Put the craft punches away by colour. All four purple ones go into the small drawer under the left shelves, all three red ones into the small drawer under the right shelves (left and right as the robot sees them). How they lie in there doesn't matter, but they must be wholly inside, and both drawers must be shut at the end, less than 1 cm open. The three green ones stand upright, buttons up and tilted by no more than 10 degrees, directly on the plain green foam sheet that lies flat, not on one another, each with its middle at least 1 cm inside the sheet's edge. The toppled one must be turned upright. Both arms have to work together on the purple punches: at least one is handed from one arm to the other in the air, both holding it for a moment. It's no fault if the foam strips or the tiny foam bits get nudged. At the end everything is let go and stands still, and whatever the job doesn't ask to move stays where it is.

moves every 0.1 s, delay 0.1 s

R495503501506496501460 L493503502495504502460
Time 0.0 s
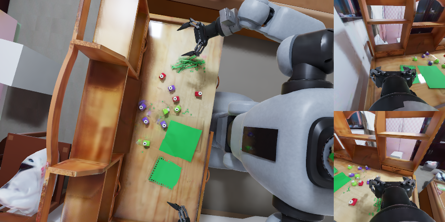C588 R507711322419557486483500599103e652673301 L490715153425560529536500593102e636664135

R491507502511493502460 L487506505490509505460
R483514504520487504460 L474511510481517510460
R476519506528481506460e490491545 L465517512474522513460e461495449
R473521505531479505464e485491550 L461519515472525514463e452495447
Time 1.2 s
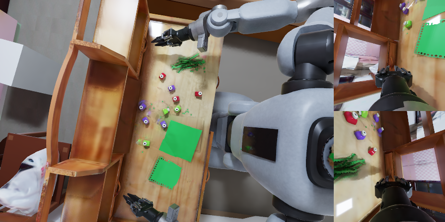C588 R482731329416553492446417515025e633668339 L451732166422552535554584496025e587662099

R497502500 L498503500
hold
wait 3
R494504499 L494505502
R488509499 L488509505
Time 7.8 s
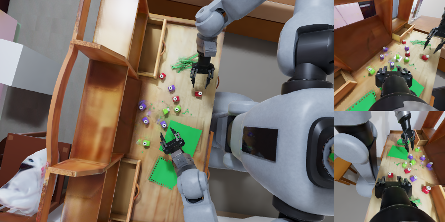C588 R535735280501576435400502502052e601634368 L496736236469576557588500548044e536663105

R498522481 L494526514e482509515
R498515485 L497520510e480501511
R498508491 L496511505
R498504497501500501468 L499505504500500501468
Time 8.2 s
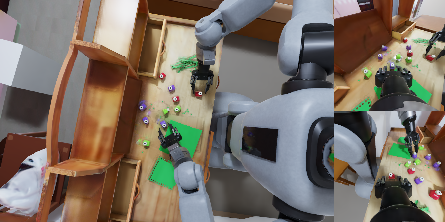C588 R535743275501576434400502501052e605648365 L494744240469576557588500548044e531666110

R499501498501500500468 L500502503500500501468
R499499499500500500477 L502501502500500500478e489493502
R499499499499500500490 L502501502500500500489e489493502
R499499499500500500490 L501501500499500500489
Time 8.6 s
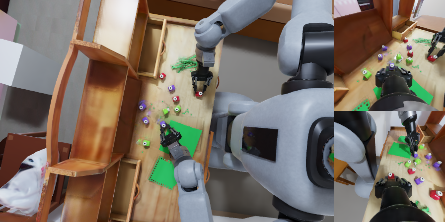C588 R535743274501576435400502501031e605649364 L493745241468576557588500548023e529665111

R499500499500500500490 L501501500500500500489
hold
hold
hold
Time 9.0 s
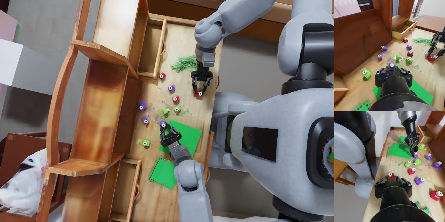C588 R535743274501576435400502501031e605649364 L493745242468576557588501548023e529665111

R500488500500501501490 L500489499
R499477500500502501490 L500478499
R492465506501516498490 L490459492499502500490
R483457511501530496490 L481448483499504500490e492459483
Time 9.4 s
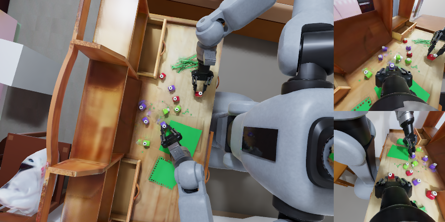C588 R533737274496575434400501508031e605643366 L494740240470577556588500548023e528661109

R468469520503533492490e528494492 L463460467499504502490e500449476
R448478528504537490490e504501498 L458480455498504501490
R439490534505531492490 L452492446498502500490
R439495533504528493490 L449492447498501500490
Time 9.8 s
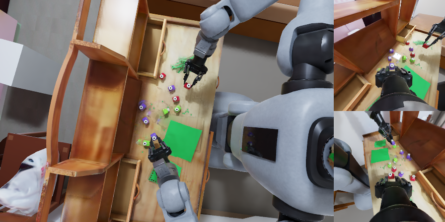C588 R517727283477579444416512552031e608637366 L482727226475579556591500542023e530645101

R438498536503530494490 L448492446498501501490
R438497537503530495490e468502506 L448490447498502501490
R436495532500530497490e462495506 L449494445498502500490
R432496541501535496490e457494506 L449496446498502500490
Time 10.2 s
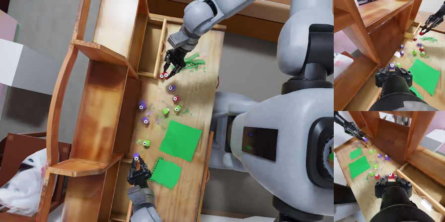C588 R494725293464583457444518581031e595638369 L463724205478580556593500537023e534637097

R439514542503540493490e456514501 L463523460498501500490
R448530536505542490490e454534495 L477546478498501500490
R472535518505525492490e463532493 L497548494
R490532503503508495490e477521494 L498532497
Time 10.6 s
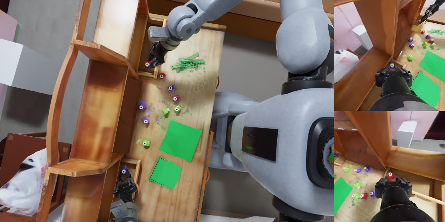C588 R475732306456587479487517598031e582643369 L451735192480582554594500534023e531638098

R498521500 L497517499
R499511502 L499510501
R499504501 L498503501
R501502501
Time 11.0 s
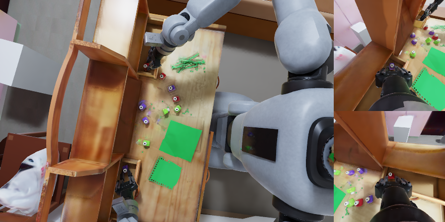C588 R474739306458589482491516598031e577648368 L451742191480582554594500535023e529640100

L499499502
R501502500 L500499503
R501502500 L500499503
R501502500 L500499502
hold
Re498496501
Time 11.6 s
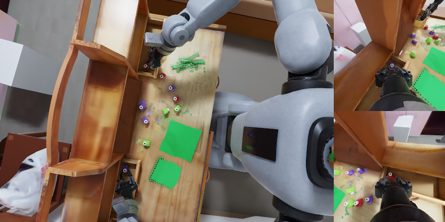C588 R474739306458589482491516598031e577648368 L451742191480582554594500535023e529641100

Re498496501
R499498502
R499498502
hold
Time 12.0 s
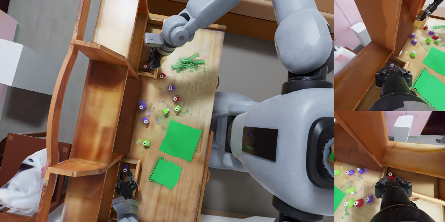C588 R474740306458589482491516598031e576647368 L451742191480582554594500534023e529641100

hold
hold
hold
hold
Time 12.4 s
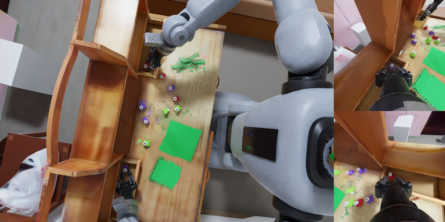C588 R474740306458589482491516598031e576647368 L451742191480582554594500534023e529641100

hold
R500500500500500500514 L500500500500500500514
R500499500500500500511 L500499500500500500510
R502487500500500501507 L500492500500500500507
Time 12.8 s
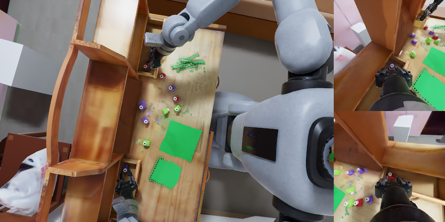C588 R474739306458589482491516598036e577646368 L451742191480582554594500534028e529640100

R504475499500499501500 L500485500
R514460486501489503505e510474506 L501470500499505500500
R524451473503479504505e506453509 L504460502497510500500
R536474456506478499500 L512471514497513501520
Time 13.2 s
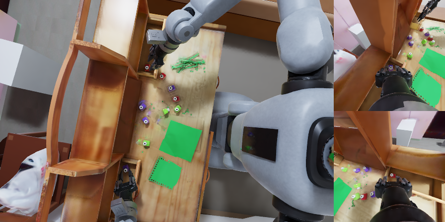C588 R478729303458588478482515597043e578640370 L452734192484583554596500529032e529638099

R543496444508479496500e463475500 L524488526497515500520
R548510432508478494500 L534504532497514499513
R546513433506478494500 L533509533498513499500
R545514436509480491500 L534513531498512499500
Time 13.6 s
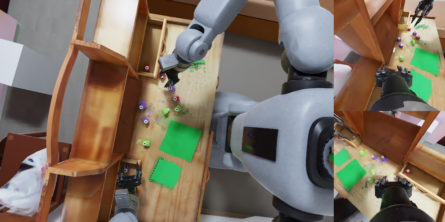C588 R494728282469592478456507589045e564631368 L461730202494585552600502509051e525637102

R545515439513481489500 L533512531498512499500
R532509450509483492500e417497458 L525509523498509499500
R522506466505488495500e443491465 L518507515499506499500
R507503487504495499500 L508504505
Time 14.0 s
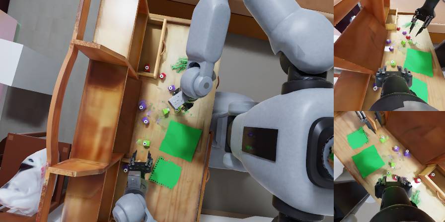C588 R509733261486598484438504579045e535632357 L472734212502586551600501495051e520640105

R502502495 L504502502
L501501500
hold
hold
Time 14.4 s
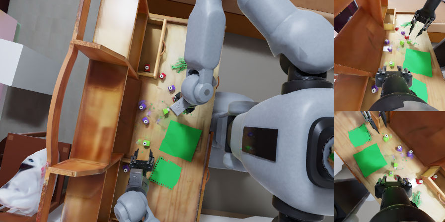C588 R511733258487598487435502576045e528630353 L473734214503586550600501493051e519640106

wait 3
R499508499 L501507504
R498515498 L501514508
R499522497e488499490 L502521511
R498524497e485496487 L501524512
R497517500 L501518509
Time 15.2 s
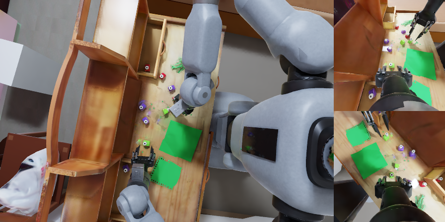C588 R510740257487598486435502576045e525631350 L474741218503586550600501493051e517643109

R498510501 L500510504
R500505499499500500468e489486491 L497504501500500500468
R501503499499500499468e487480489 L499502501500500500468
R498500502501499500478 L499501499500500500477
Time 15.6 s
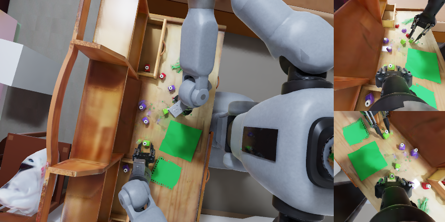C588 R510744256487598486436503576035e522630347 L475744220503586550600501492042e515645111

R499500501501500500492 L499501499500500500489e497495501
R500500501500500500492 L499501499500500500489e497495501
R500500501500500500492 L499501499500500500489
hold
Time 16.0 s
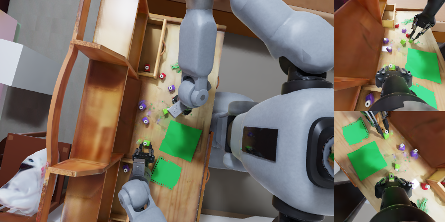C588 R509744256487598486435502576021e520627345 L475744220504586550600501492030e515644111

hold
R500488500 L499488499499498500490
R500475500 L500476499
R496461479 L521461498500485500490
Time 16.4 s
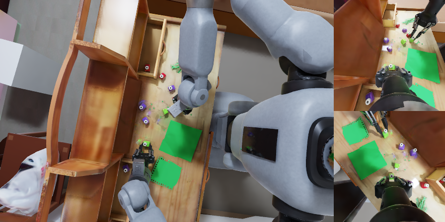C588 R510741257488598487435502576021e519624344 L475742219503587549600500494030e516643110

R493455460e472465467 L541455495500472500490
R489483443499498502490e458484446 L566482496501472500490
R487514441500498503490 L573509493500471501490e526488481
R495531463 L560528492500479498490e515504491
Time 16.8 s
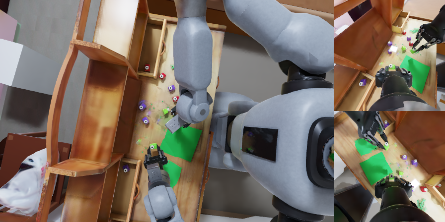C588 R507731241487598487435502576021e510617333 L486732218484586548596502529030e523635102

R499533485 L539533497501488498490e502510500
R501524498 L517523500501497499490
R503513498 L502511501
R501504498 L499503500
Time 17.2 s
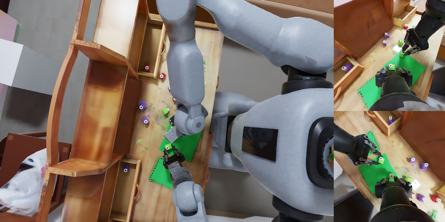C588 R506742235487598487435501576021e504626323 L499743216478586545590501543030e526637101

R501502498 Le496497502
R501501498 L501499502e496497502
R501501498 L500499502
R501500498
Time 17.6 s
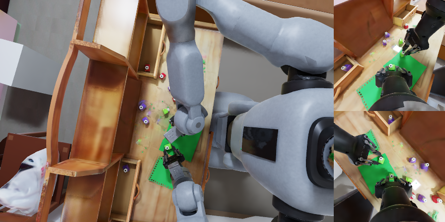C588 R506743235487598487435501576021e504626323 L499744216478586545590501543030e525636101

R501500498
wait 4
R500499499500500500519 L500499500500500500516
R500499499500500500519 L500498500500500500516
R500487501500501500515 L500486501500499499513
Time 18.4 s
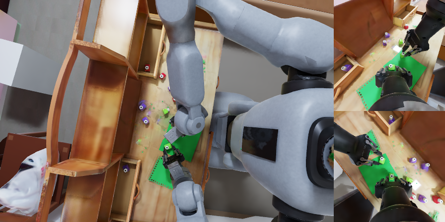C588 R506743234487598487435502576024e504627323 L499744216478586546590501543032e525636101

R500475502500503500500 L499475501e501486497
R500469527500516500507 L480470519500497501500e480491512
R503470552500529500506 L466473536499495501500
R507486567500529500505 L454486550500495502500
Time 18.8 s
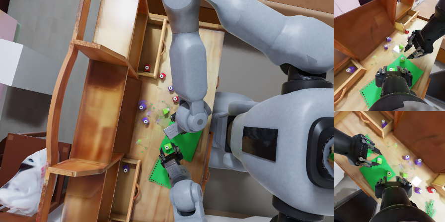C588 R506734241486598489449502586042e508622330 L495735222478587544588499547045e520633105

R509501570500524501500 L449501550500495502500
R509507557500518500500e551512551 L459508536500496501500e462501541
R507505539500512499500e542513536 L469506523500497500500e474493531
R505503518500506499500 L483504508
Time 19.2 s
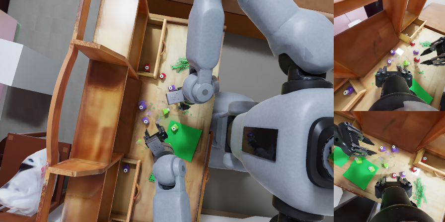C588 R508733264482598494476502597045e525621350 L480733239474586544586500551045e503636120

R502500506 L493502502
L499501499
hold
hold
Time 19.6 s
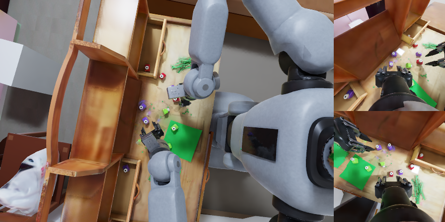C588 R509734269482598495481502598045e530623354 L476734241474586543585500552045e500635124

R499508501 L497508503
R498516500 L494516506
R497523501 L493523508
R497525500 L491525509e486498522
R498518501 L494519506e486492519
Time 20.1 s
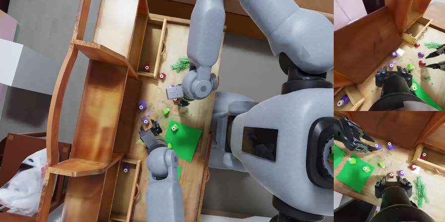C588 R508738268482598494481502598045e529626354 L474739244474586543585500552045e498638127

R499511501e501510500 L494511501
R499506500500500500467e503507501 L497505500499499500466
R500504501500501500467 L499502501500499500466
R499501501500501500477 L500501500500500500476e496491505
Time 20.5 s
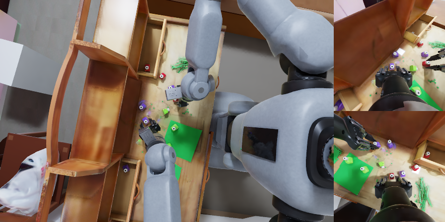C588 R507744268482598495481502598030e528630353 L473744246474587543585500553029e495636133

R499501501500500500490 L499501500500500500490e496491505
R499501501500500500490 L499501499500500501490
R499501501500500500490 L500501499500500500490
R500501502
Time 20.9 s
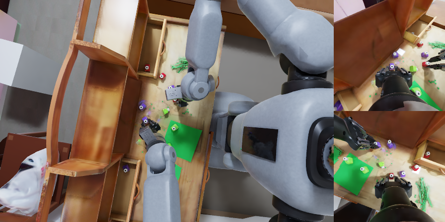C588 R507744268482598494481502598024e528630353 L473745246473586543585500553023e494634134

R500500501
R500489501 L500488498
R500477501 L500476498500499500490
R490460510500505504490 L492462481499492499490
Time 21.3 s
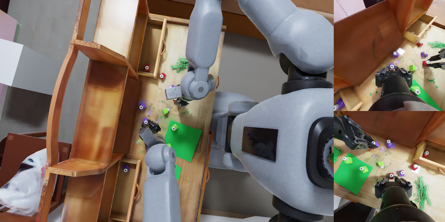C588 R508743269483598495482502598024e529629353 L473744245474587542585500553023e494633133

R482451521500509508490 L486456463498485498490e516470471
R471465538500510509490e548489528 L479468447498485499490e525473462
R464483549500509508490e554499528 L480484439499488499490
R461493557500510507490 L479495430499487498490
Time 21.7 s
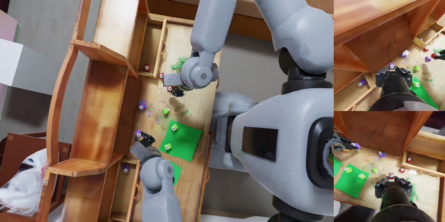C588 R501728278475597498491500600024e541623361 L467729232469588535575500566023e500623122

R461495558500510507490 L477494433499487499490
R460494560500511507490 L477495433498487499490
R460494560499510507490 L475496432499487499490
R466511550499510508490 L476511436499484500490
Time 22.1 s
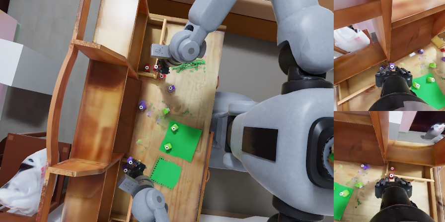C588 R483726304465594502506500600024e560623369 L457727199465590526559499581023e517621105

R473529540499511509490 L477526440498482500490
R492537519500506503490e497517499 L489534466499489499490
R501533506e493516498 L494532486500495500490
R500519496 L499522499
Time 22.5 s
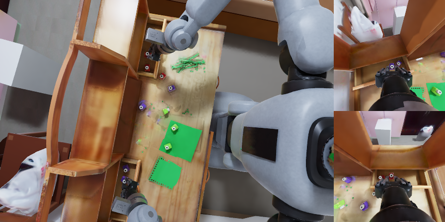C588 R475736318457590506517501598024e564626369 L450737180461590518543500590023e524622101

R500510497 L499511500
R499503498 L498503502
R499501497 L499501502
R499500497 L499500502
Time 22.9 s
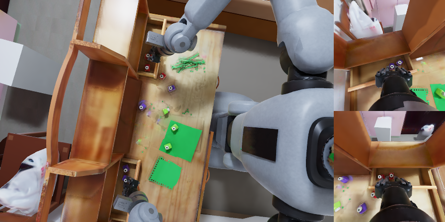C588 R475740318457590506517501598024e562628369 L450742180462591518542500591023e522624102

R499500497 L499500502
R499499497 L499499502
R499499497 L499499502
R499499498
R500499498
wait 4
R499499500500500500514 L500500500500500500514
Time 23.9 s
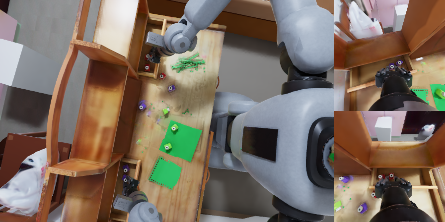C588 R475740317457590506517502599024e562628369 L450742180461590518542500591023e522624102

R499499500500500500511 L500499500500500500511
R501486499499502500507 L500494500500500500507
R502474498499504499500 L500490500
R516466479498514498519 L501482499
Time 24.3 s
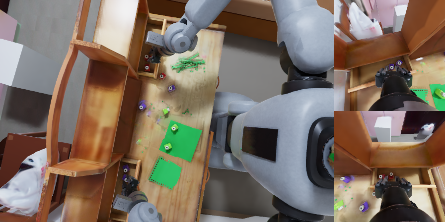C588 R475739317458591506518502598033e562628369 L450741181461590518543500590032e522624102

R531464459498524496519 L500475499e507487496
R541480439497523496514 L501471499e509486495
R543496435498521498500e447523479 L504473497
R533516457498517497500e456526479 L507482496
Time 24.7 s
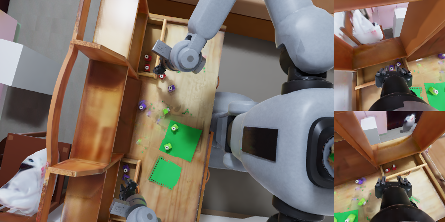C588 R487727302466592518552502586052e552629366 L450730180461590518543500590032e525619100

R516526476498513497500 L507487498
R505518497500508498500 L505494499
R503508499 L502497499
R501502501
